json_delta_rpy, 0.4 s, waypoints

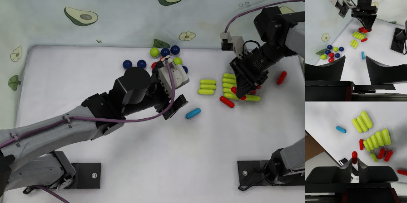R 228 -211 94, -19 45 -87, 63 -62 -46, 17. L 212 -23 149, 41 -84 -36, -90 -43 -1, 70. Camera -52 54 819, 33 -1 -94, -1 -100 0

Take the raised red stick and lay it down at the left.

{"right": {"position": {"x": -5.3, "y": 107.6, "z": 20.3}, "rotation": {"roll": 19.6, "pitch": 19.2, "yaw": -21.3}, "grip": 0.00}, "left": {"position": {"x": -7.6, "y": -33.8, "z": -17.2}, "rotation": {"roll": -1.3, "pitch": -0.1, "yaw": -5.6}}}
